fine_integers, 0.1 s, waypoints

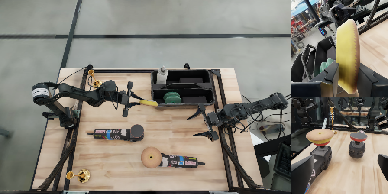R -70 -219 191, -27 95 -14, 96 28 0, 79. L 69 32 184, -11 -98 -15, -86 17 -47, 17. Camera -304 6 1040, 42 1 -91, 0 -100 -1
-6991,-21883,19093,-10829,-14438,-9490,7873,6941,3216,18367,8940,-17294,13923,1692

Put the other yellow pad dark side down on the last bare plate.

-6935,-21817,19097,-10910,-14508,-9507,7896,4441,4216,18367,11285,-14868,10177,0
